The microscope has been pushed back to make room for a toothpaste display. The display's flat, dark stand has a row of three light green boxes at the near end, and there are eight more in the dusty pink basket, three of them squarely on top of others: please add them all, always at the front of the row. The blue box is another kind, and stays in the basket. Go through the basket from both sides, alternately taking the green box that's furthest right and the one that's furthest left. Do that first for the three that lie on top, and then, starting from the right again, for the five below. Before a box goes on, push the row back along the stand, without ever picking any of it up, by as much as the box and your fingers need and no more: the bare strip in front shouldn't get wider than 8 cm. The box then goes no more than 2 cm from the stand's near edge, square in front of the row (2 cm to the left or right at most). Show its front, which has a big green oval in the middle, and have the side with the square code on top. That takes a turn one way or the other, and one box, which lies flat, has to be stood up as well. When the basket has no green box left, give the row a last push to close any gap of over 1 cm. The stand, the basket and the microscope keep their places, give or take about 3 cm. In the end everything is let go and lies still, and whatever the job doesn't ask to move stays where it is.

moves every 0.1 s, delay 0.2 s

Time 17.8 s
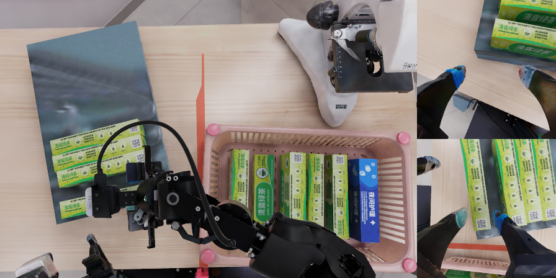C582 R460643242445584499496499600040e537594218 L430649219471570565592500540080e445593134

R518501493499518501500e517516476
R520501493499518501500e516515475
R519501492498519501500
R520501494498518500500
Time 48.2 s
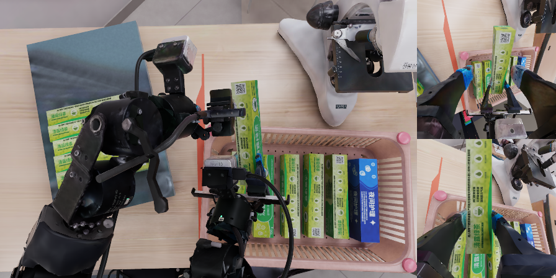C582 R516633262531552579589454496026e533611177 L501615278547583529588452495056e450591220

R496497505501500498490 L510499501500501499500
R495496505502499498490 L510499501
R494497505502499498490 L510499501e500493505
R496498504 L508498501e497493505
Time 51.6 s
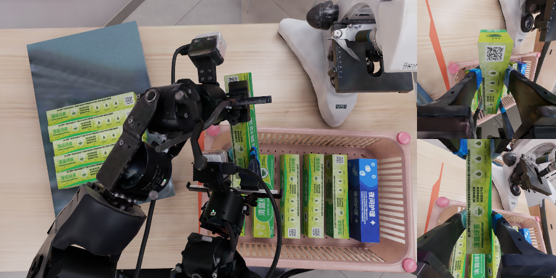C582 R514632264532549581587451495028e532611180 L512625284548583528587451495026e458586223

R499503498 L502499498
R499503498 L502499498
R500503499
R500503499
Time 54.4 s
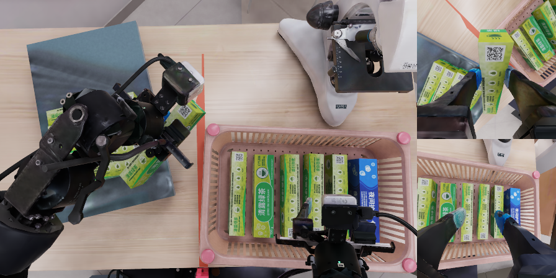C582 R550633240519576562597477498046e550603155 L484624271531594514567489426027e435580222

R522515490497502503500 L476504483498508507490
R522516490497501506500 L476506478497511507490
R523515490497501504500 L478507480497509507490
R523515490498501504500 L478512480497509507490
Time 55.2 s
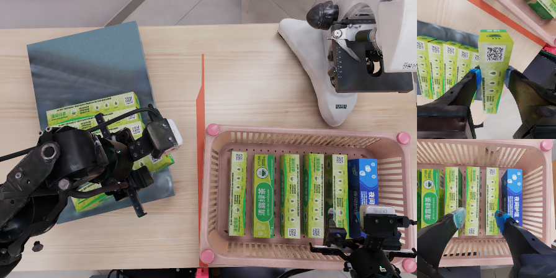C582 R564645233508581557600493496046e554599150 L468630254516599498544491411027e423578215

R513515494498501503500 L482519482499509508490
R509511496 L485518486500507506490
R506508498500500501500 L488516491501506506490
R505507499 L489515492500505506490
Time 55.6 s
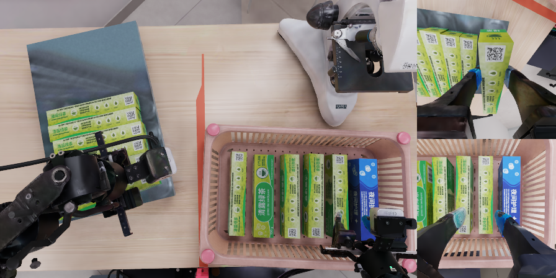C582 R569651231504583556600498496046e555598150 L462636247506600496533494406027e420579212

R505505499 L491512493500505505490
R504504500500500501500 L492510494501504504490
R503502501 L493507496501502503490
R503502501 L494507497501502503490
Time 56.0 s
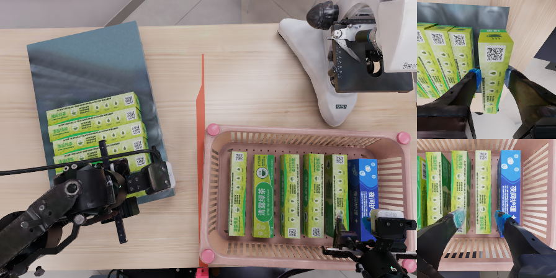C582 R570653230503583555600499496046e555598150 L459641244500600496526497404027e419581210

R502503502 L494507498501502503490
R502504501 L494508497501502503490
R501504501 L494508497501502503490
R500504500 L495506498
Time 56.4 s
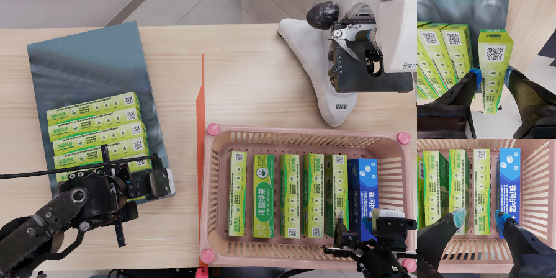C582 R571654230503583556600500495046e556598150 L458643243497600498523498403027e419581210

R499502501 L496503499
L496501501
L496501501
L496501501
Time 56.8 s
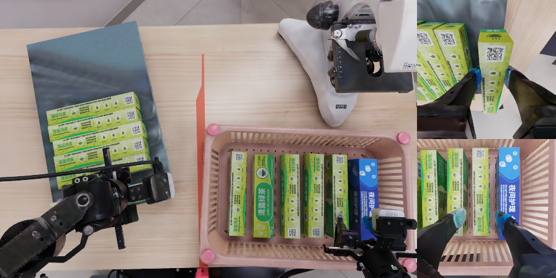C582 R571655230503583556600500495046e556598151 L457645242496600498521499402027e419582209

L496500501
L498500501
hold
hold
hold
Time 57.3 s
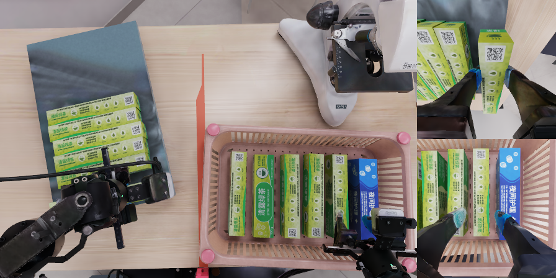C582 R571655231503583556600500496046e555599151 L457645242495600498521499402027e419582209

hold
R500508499 L501505500
R499515499 L502509500500500501490
R499523499 L502515499
R498527499 L504518499499499501490
R498527498 L502518499e508515497
R498524499 L502515499e507515495
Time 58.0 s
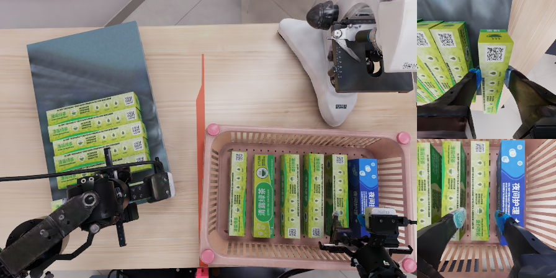C582 R571661231503583556600499496046e555600153 L456649242493600499521500402027e420583209

R500518499 L502511499
R501514497 L503507499
R500508498498501501460 L503503500500500499515
R499504498498500501460 L502502500500500499515
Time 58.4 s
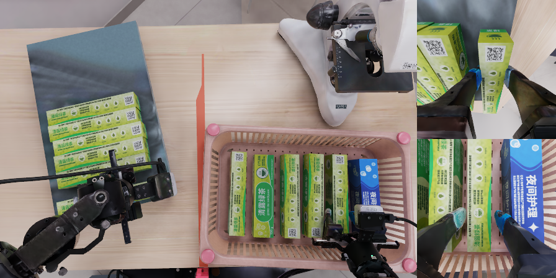C582 R571669231503582557600499496045e554602155 L456654242492600498522500403027e422587208

R500501500500500500469 L502502499500500499512
R500501499500500500472 L502501499
R500501499500500500473 L502501499
R500501499499500500474
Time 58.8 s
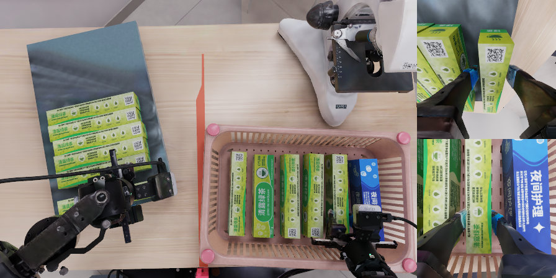C582 R571671231502583555600500496027e554602156 L456654242492600498522500402040e422588208

R500501499499500500474
R499493499 L501491500
R500486499 L501481500
R500471500 L501474500501499499500
R503458503 L499470502503497499500
R504453506504500499490 L497481500505493499500
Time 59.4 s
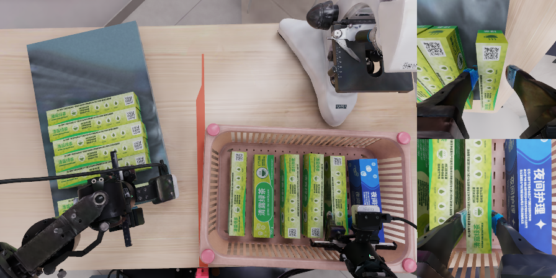C582 R570668229501585553600501497027e554601155 L458651241493600497522498402040e421587208

R505454505503500498490 L497492499507489498500
R504461503 L496499497506490498500
R503464504503500498490 L497501493506488497540
R502467503 L496501492508485496540
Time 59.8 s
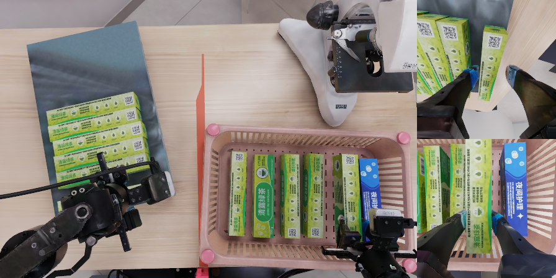C582 R570653230501585553600501497027e556598150 L457645241495600503532504406040e418585206

R503478502 L496501490508484496526
R503489503 L495501489508484496507
R502495501 L496501490508484496500
R502496501 L495501490508484496500
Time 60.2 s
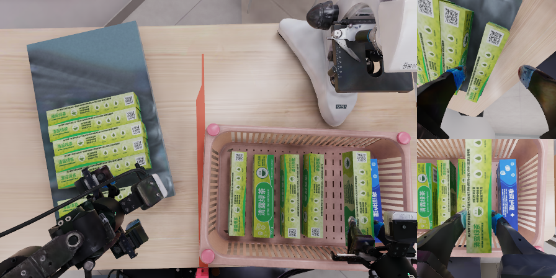C582 R570645230502584554600500497027e557596149 L456645239499599514552512416079e414585200

R502496502 L496501490508484496500
R502496502 L496501490508484496500
R501496502 L496501490508484496500
R501498501 L496501490508485496500
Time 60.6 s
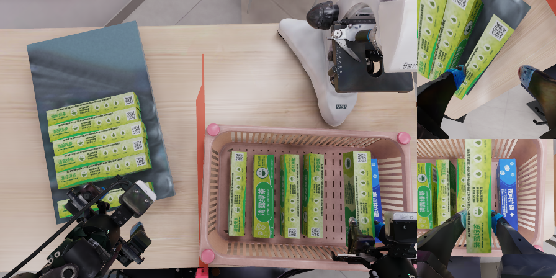C582 R570644230502584554600500497027e557596149 L455646236500597526571518432079e411584193

L496502490507485496500
L496502491507484496500
L495502492508484496500e500507479
L495503491508484496500e501510475
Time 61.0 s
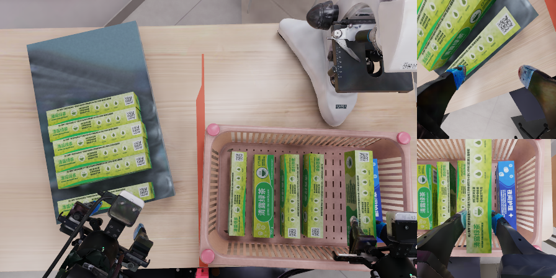C582 R570644230502583555600500497027e557596149 L454646233498593537586520453079e409585187

L496505490507483494500
L498505492508484494500
L497506493508484494500
L497508492506483493500
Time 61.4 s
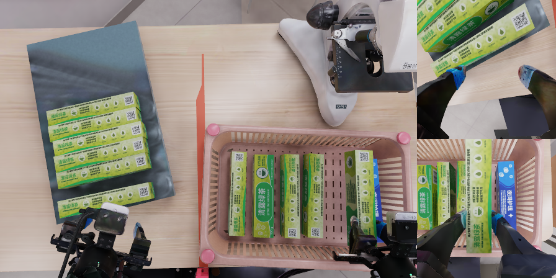C582 R571643230502583555600500496027e557596149 L452647231493587548595521476079e411589177

L494510494506483493500
L493511497507483493500
L492514499507483493500
L492515501507483493500e531513472
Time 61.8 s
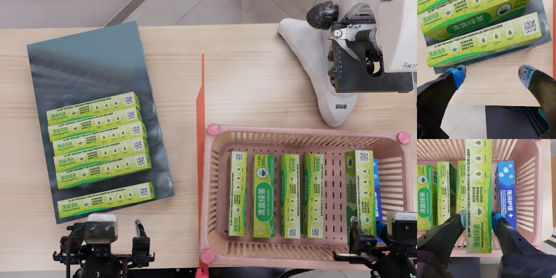C582 R571644230502583555600500496027e557596149 L451649230490582557599513499079e419596163

L491516505504486494500e531513480
L493516508503489494500
L493509516502494497500
L494505520
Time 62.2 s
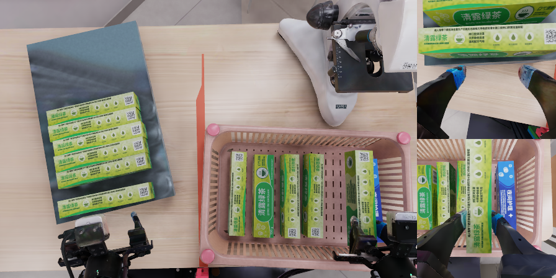C582 R571644230502583555600500496027e557596149 L448655232485577562598503520079e429601154

L494499527e516513512
L495498526e519513511
L495498524
L495498524
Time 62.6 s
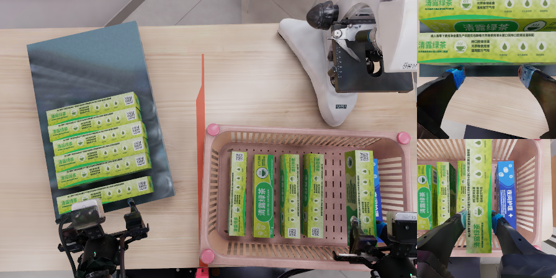C582 R571644230502583555600500496027e557596149 L446657238485578561597501523079e434605157

L495497524
L494495527e511508516
L495494525503500501500e512508514
L495494522504499500500
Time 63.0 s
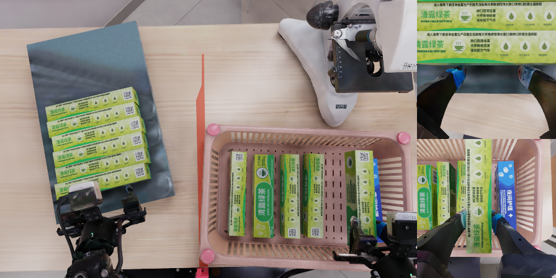C582 R571644230502583555600500496027e557596149 L444658245485579559597501523079e436608163

L497493511503500501500
L498492502503500501500
L500487497
L500484497e505500491
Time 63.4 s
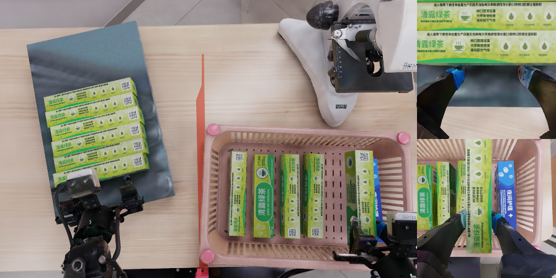C582 R571644230502583555600500496027e557596149 L444658249485579560597500523079e439610165

L500486496e506500492
L502489496
L502493498
L501494499
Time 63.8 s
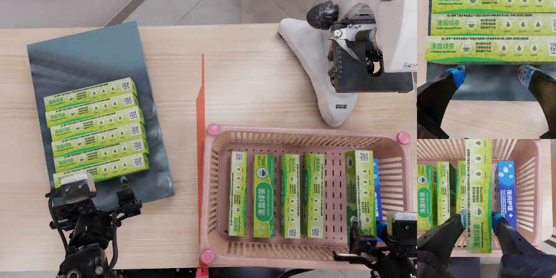C582 R571644230502583555600500496027e557596149 L443653248484577562597501524079e440609163

L500493498
L500491498
L500491499e506501497
L499492499e507501497
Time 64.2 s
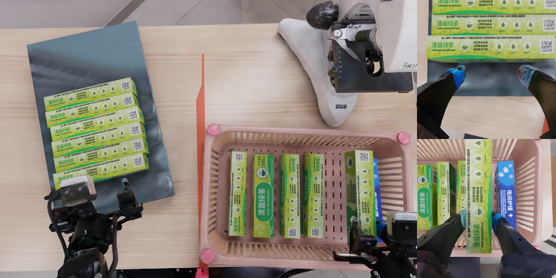C582 R571644230502583555600500496027e557596149 L445651247485577562597500523079e440609162

L501495500
L501498500
hold
hold
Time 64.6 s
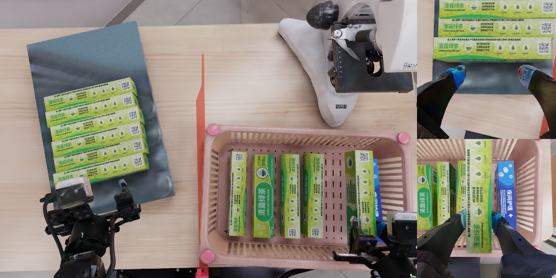C582 R571644230502583555600500496027e557596149 L444649247484577562597501524079e442609161

R494499503 L506495503499502499477
R489499505501498499490 L512491505498503498477
R478498509503496497490 L520482513498505496486
R472496513505496496490 L525476518498507495500
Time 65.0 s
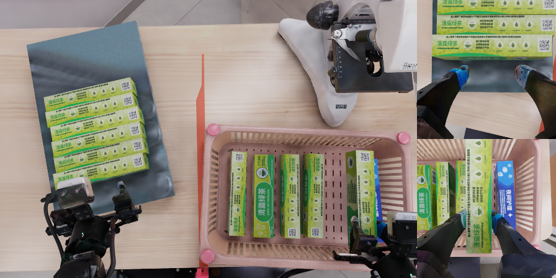C582 R570644230503584555600499496027e557596149 L445649246485579560597501523064e442610162

R472496513504496498490 L522476519499506495500
R472495513504496498490 L521475519499506495500
R470495513505496496490 L522473520498507493500
R468495512505495497490 L521472521499507493500
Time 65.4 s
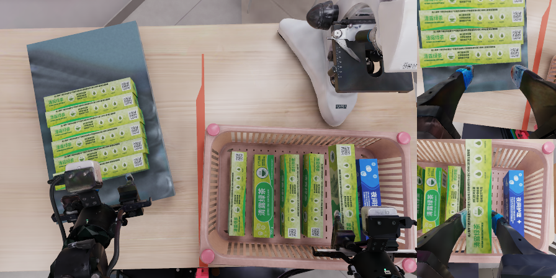C582 R562643234506581558600492501027e554598149 L453642251494583556599495516056e442611171

R467495512505496497490 L518472522500506494500
R466494512505497496490 L519472522499507493500
R467494511504497498490 L516476520499506493500
R469493510504499497490 L516475521499506493500
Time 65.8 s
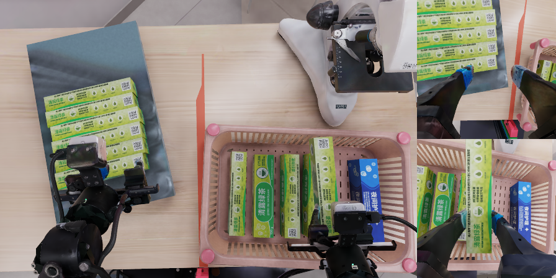C582 R552642237509577563599485505027e551601150 L460632258507584553599486508056e443611183

R470493510504500495490 L518475521498506493500e491486536
R469493510504499497490 L517475521500505493500e484483534
R472492511504501497490 L515478520499505495500
R474492513504502495490 L518479520497505494500
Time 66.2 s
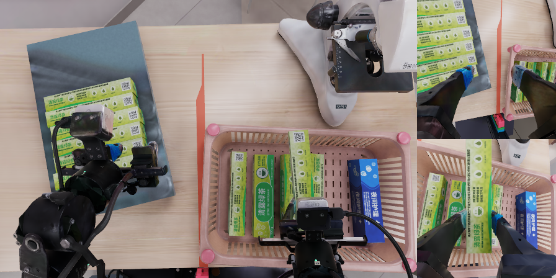C582 R541640241513574566597477506027e546604153 L468623265522584550597475500056e443608196

R473493512503501496490e492509517 L519479520498505494500
R474493515504501495490e495509521 L522482518497505494500
R476491520506501493490 L529485516496505493500e507481526
R478492519505501495490 L529486514497504494500
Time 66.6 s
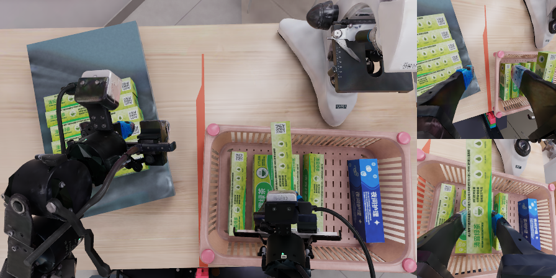C582 R532638245521569569595470501027e540607158 L475616273533583545594466494056e441601206

R477493520505500495490 L529492512496503496500
R478492523506500494490e493507528 L535497509495503495500
R478492523506499495490e497505528 L535498506495503495500e511486515
R483492521506498495490 L529500503495501496500e506487512
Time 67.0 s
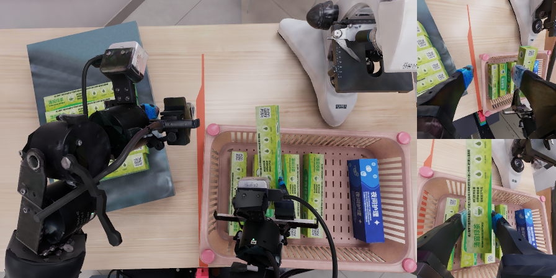C582 R525635252528562573592461497027e536610165 L487613277541583538591459492056e445596214

R487494517505499495490 L520503503497500499500
R487495514504499497490 L518504502497500499500
R488494512504499498490 L517502500497501499500
R491494511503499498490e501501514 L513501501e502492506
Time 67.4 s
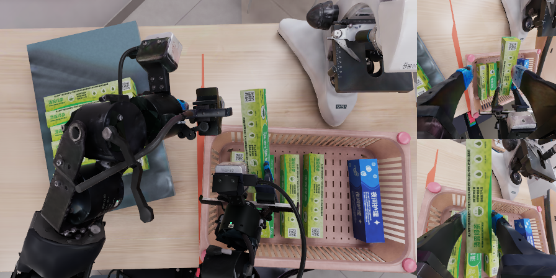C582 R519634259532555577589455496027e534611174 L497614279546583533588454493056e449593218

R492494509503499498490e503500513 L510500502499500499500e498492506
R494494508503499498490 L506501501
R495496506 L503502503499499500500
R494496506502499499490 L505502501
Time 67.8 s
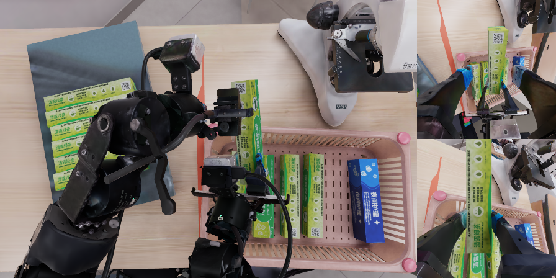C582 R517633262532552579588453496027e533611178 L504614278548582530587451493056e451591220

R493495507503499498490 L507501500499500500500
R493494507503499499490 L508500500e499493505
R495495505 L504499501e497493504
R496495503 L498499502
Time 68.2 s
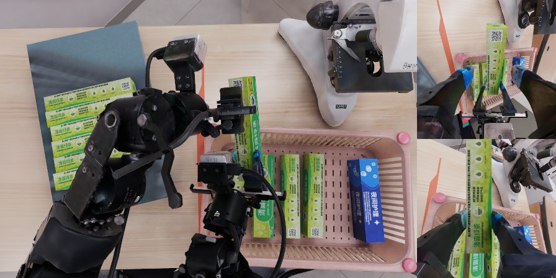C582 R516633263533551580587451495027e532611179 L506616278549583529587451494056e452591220

R496496502 L495500503
R496496502 L496499503
R497496502 L497499503
R498497502 L498499502
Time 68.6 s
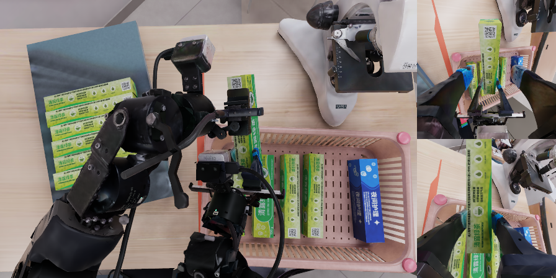C582 R515633264533550580587451495027e532611180 L507615278549583528587451493056e452589221

R499498501
R499498501
hold
hold
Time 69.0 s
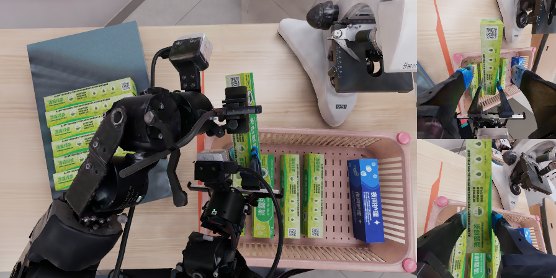C582 R515632264532550581587451495027e532611180 L506615279548583528587451494056e452589221

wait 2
L502504503499500500500
L504507506
L509512508
L514514509499501500500
L514517506
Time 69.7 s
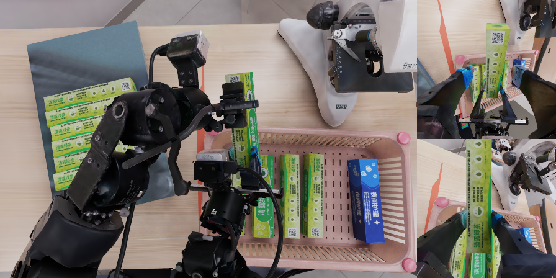C582 R515632265532549581587451495027e532611180 L506618281547583529588452496056e453588222

L514516504
L512513502e508494503
L510509501e505493504
L504505501500502500460
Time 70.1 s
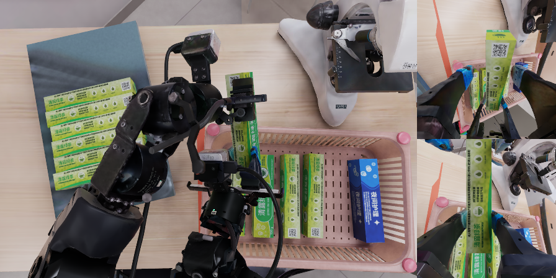C582 R515632265532549581587451495027e532611180 L510624284547584528588452496056e458587223

Re504500503 L503502499499501500460
Re504500503 L504500498499501500460
R502499501 L502500499500500500472
L502501499500500500475
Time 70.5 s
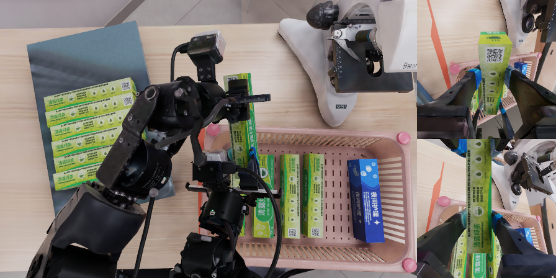C582 R514632264532550580587451496027e532611180 L511625285548583527587452495027e459586224

L502501499500500500475
L501501499500500500475
hold
hold
R500500500500500500526
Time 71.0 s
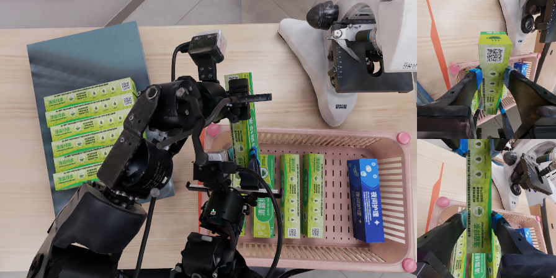C582 R514632264532550581587451495027e532611181 L512625285548583528587452495026e459586224

R500500500500500500526
R500500500500500500521
R499504498498500500505 L502498500
R499504497 L502497500
R499504498 L501498500
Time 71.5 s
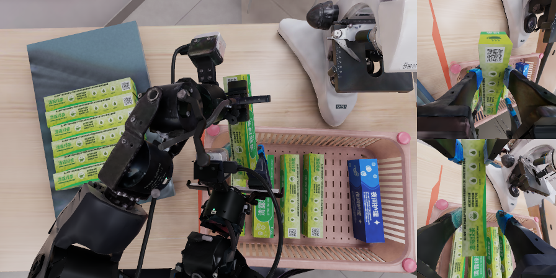C582 R514630265532548582587451494051e532611181 L511626284546584527588453496026e459586224

R499503498 L501498500
R498499494 L502498500
R496496490 L501498500
R492491482 L498499504502501501490
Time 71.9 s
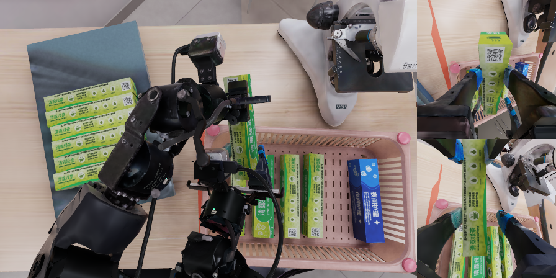C582 R515631265533548581587451494051e532611181 L511626284547584527588452496026e459586224

R489487475499500502500 L496499508504502502490
R491489470496501506500 L488499516509504504490
R496491469493502509500 L482500520512506507490
R500498476493502509493 L475500518511507509490
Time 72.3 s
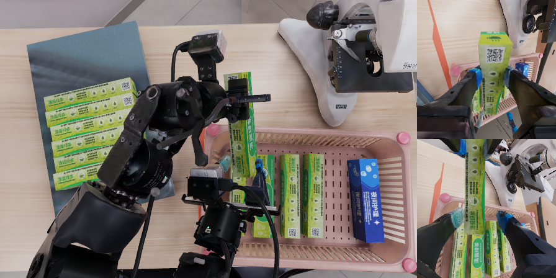C582 R512627257533550580587452494051e532611177 L511626286547583529588453491026e459585224

R501503483494502508493 L471499515510508510490
R503508486493502507500e495498485 L468497507508511511490
R504508487494503507500e495497485 L466496499505512512490e474493502
R503510488495504508500 L467495492503513512490e471493501
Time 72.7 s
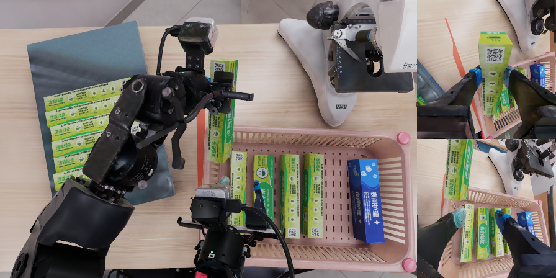C582 R512626249529560575592461496046e531611171 L503625291542584535590466475027e455583225

R503512489495503507500 L467495487502514512490
R503513490495503507500 L468496482499515510490
R504513490495503507500 L469497479498515510490
R504508494497502504500 L480498488499508506490
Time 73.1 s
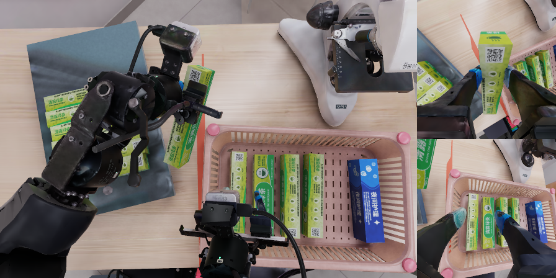C582 R512631244524569569595470496045e531610166 L490624286535589530588480456027e445582224

R504509494498502503500 L482498486499509506490
R502513493497502505500 L478499478497513507490
R503511493497502504500 L481500484498509506490
R504510494497502504500 L481503484497508506490
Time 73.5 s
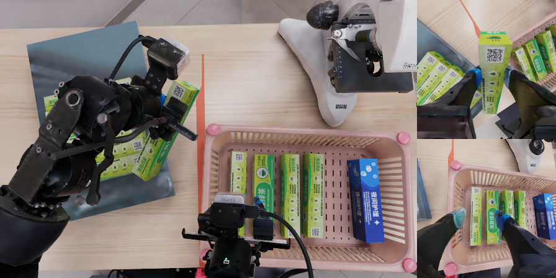C582 R512635242520573565597477496045e532610164 L482623279531593521581486443027e437581223

R503513492496502505500 L479505476496513507490e480492494
R504510494497502503500 L483504481497509506490e482490495
R502511494497501504500 L479504483498509507490
R501514492496501506500 L480503477497513507490
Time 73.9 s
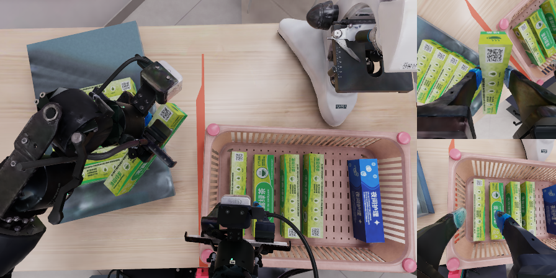C582 R513639239516577561599484495045e533609163 L476624270526596512572489432027e431579220

R504512493497501503500 L483504482497509506490
R504512493497502503500 L484508481497509505490
R502515491496502505500e500497491 L482511474496514506490
R503512492496501503500 L484510479497510506490
